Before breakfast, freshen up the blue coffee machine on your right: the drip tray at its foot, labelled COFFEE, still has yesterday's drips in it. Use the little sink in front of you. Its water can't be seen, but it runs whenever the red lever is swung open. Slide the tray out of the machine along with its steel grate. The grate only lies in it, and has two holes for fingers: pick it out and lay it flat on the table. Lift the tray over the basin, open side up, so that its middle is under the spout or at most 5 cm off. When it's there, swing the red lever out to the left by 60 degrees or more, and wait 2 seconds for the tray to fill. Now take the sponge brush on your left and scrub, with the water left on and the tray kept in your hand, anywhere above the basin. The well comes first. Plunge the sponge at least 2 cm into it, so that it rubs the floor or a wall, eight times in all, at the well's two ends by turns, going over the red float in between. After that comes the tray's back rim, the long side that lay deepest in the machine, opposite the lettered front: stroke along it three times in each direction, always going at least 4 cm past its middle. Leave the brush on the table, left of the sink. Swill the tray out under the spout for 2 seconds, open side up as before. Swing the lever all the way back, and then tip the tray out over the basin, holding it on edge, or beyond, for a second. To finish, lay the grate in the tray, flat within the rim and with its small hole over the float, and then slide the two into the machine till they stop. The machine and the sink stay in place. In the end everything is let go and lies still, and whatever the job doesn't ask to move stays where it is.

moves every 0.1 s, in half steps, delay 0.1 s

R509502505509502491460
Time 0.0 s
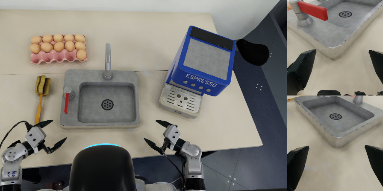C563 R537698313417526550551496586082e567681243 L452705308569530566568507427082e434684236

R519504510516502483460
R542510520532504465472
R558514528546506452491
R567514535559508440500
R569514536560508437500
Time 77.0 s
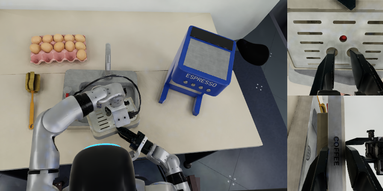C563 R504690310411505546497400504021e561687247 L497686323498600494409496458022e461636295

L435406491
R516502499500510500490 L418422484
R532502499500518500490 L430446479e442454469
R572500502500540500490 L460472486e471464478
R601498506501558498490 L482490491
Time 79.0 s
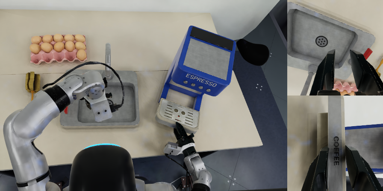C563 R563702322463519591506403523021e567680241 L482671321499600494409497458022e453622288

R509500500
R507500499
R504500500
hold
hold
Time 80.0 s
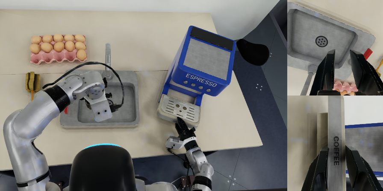C563 R566702331462523590506404527021e569679250 L482671321499600495409497458022e453622288

R523546551460504511500
R518548534465502506500
R515544524473502504508
R510536515482500500500
R510530512487500500508
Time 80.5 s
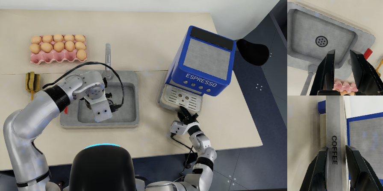C563 R569705341461533586512409541023e569677264 L482671321499600495409497458022e453622288

R506524505490500497500
R510520503491502495500
R512514504494504495508
R511512506494506495500
R511508506496506495500
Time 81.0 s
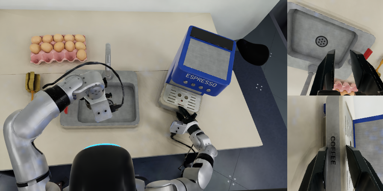C563 R569708341458536584511411544025e568676268 L482671321499600495409497458022e453622288

R510504507497504496500
R510504507
R511504506496506498500
R510504507497506496500
R510502507497506496500
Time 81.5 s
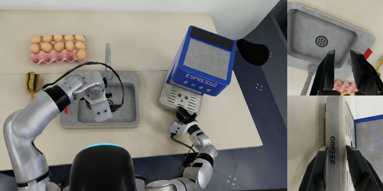C563 R569708341458536583511411544025e568676268 L482671321499600495409497458022e453622288

R510504507497506496500
R510504507497506496500
R510504507
R510504507
R510504507498506499520
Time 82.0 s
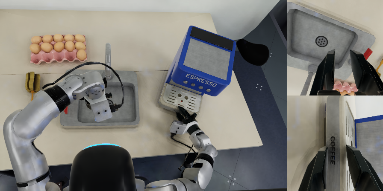C563 R569708341458537583510411544025e568676267 L482671321499600495409497458022e453622288

R510504507498506499520
R510500507501506498513
R511492513504506497500
R503496508
R495500502
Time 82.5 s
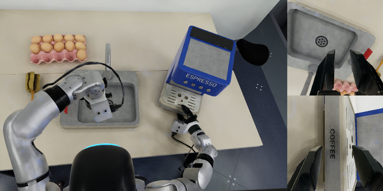C563 R571708342462537585511411544043e568676267 L482671321499600495409497458022e453622288

R498506499
R498504499
R501500498
R499494497
R494490481
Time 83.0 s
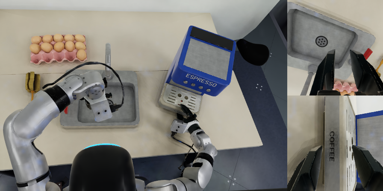C563 R570709342461539584510412546043e569677264 L482671321499600495409497458022e453622288

R492486469504502500500
R476468442512502499500
R461450428518500500500
R463440437521500500500
R470438459521500500500
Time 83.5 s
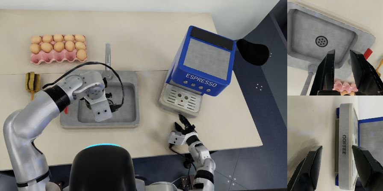C563 R565706327462537585509410543043e570678249 L482671321499600495409497458022e453622288

R487458482514502499500
R497478494509502500500
R504490502
R505498498
R505498498
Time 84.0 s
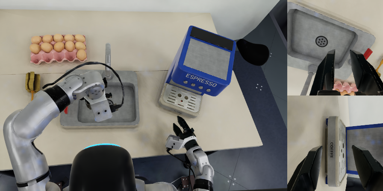C563 R563701325462532587508408538043e569678243 L482671321499600495409497458022e453622288

R504500497
R504500497
hold
hold
hold
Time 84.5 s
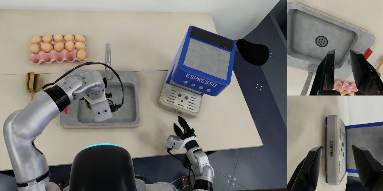C563 R564700325463531587509408537043e569678242 L482671321499600495409497458022e453622288

hold
hold
hold
hold
hold
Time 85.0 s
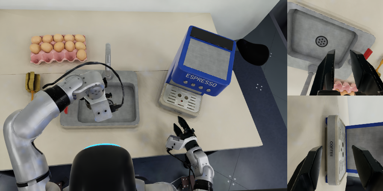C563 R564700325462531587509408537043e569678242 L482671321499600495409497458022e453622288

hold
hold
hold
hold
hold
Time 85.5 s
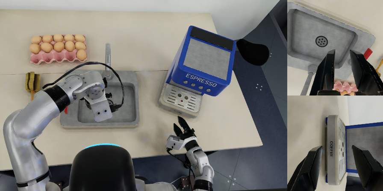C563 R564700325463531587509408537043e569678242 L482671321499600495409497458022e453622288

done
